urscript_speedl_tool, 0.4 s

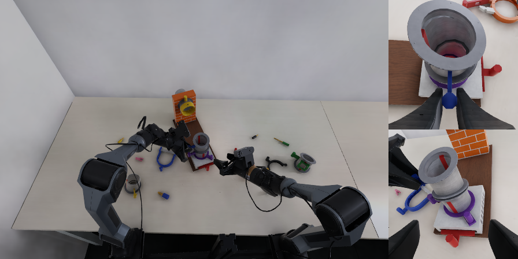R 115 795 404, -64 43 64, 77 39 50, 70. L -27 810 465, 59 78 20, 38 -4 -93, 13. Camera 929, 0 82 57, 100 0 0

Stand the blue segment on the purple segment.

speedl(in_tool([0.000, 0.000, 0.000, 0.00, 0.00, 0.00]), a=5) # right
rq_move(72) # right
speedl(in_tool([-0.002, 0.002, 0.001, 0.02, 0.01, 0.02]), a=5) # left
rq_move(255) # left
